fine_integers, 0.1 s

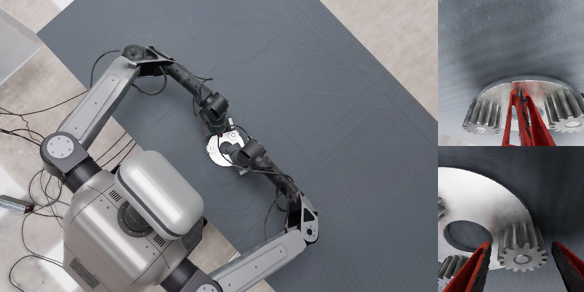R 305 -79 30, -20 5 -98, -29 -96 1, 57. L 338 22 21, -16 -27 -95, 87 -49 -1, 0. Camera 267 -36 1303, 3 3 -100, 71 -70 1
30537,-7925,2979,-30710,4494,3187,5661,33755,2198,2119,25536,15052,-4184,0

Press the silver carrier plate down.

30521,-7930,2955,-30711,4493,3196,5700,33681,2120,1392,25600,14830,-4128,0
